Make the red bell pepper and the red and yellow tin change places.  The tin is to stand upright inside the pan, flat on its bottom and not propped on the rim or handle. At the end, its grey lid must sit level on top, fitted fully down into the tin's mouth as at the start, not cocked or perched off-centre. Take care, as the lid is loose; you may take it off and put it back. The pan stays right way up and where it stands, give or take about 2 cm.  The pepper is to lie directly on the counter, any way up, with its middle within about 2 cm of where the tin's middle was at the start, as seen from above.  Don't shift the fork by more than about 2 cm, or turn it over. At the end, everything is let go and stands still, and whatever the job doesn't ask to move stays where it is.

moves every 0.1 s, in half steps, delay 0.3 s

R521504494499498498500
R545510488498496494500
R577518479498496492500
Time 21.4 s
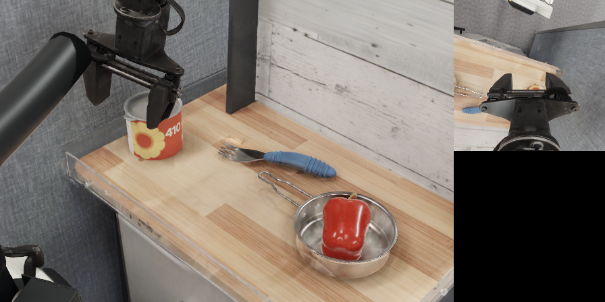C536 R478582371482598503411482541056

R602522471499494490500
R621530463495494489500
R628532461494494487500
R621530463496496489500
R613528466497496490500
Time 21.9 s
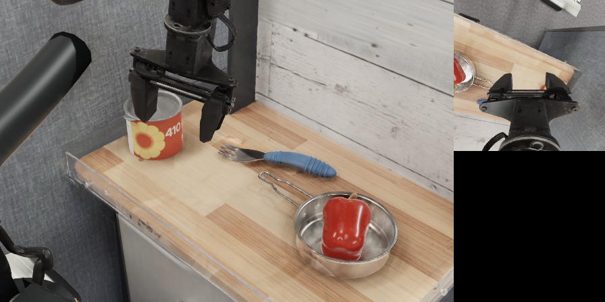C536 R492585367487599503407487533056

R598528470497496490500
R587530471498496492500
R572534476496496495500
R562538477496498495500
R533524486
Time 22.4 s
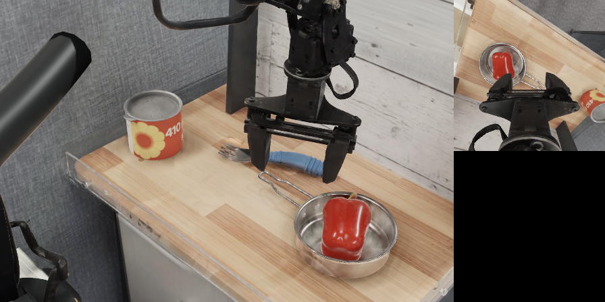C536 R517591360497600501404496527056

R512506492
R505500496
R507500496
R505502496
R507502496
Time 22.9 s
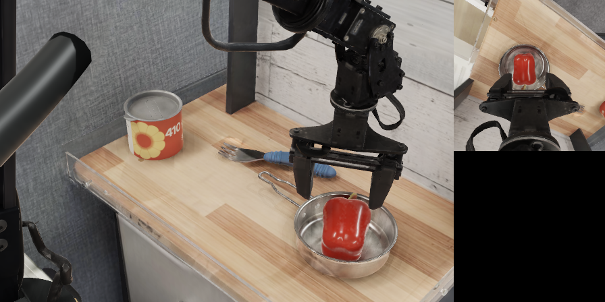C536 R527596357500600501403500524056

R507502496
R505500496
R507500496
R507500496
R505500496
R505502496
R507502496
R505500496
R505500494
R505502494
R505502496
R505502496
R505502496
R505500496
R505500496
R507502496
R507502496
R505500496
R505500496
R505500496
R505502496
R513518494
R518532490
R518544490
R511550488
R505542490
R502534493
R502520493497502503466
R500514492497502503466
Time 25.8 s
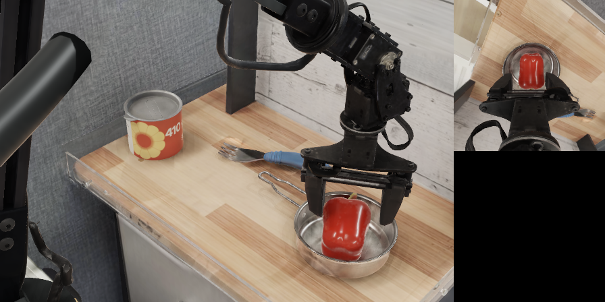C536 R531602357503600502403502524056

R500508492496502501479
R500508492497502503481
R500510492497500503482
R500508492496500501482
R500490492
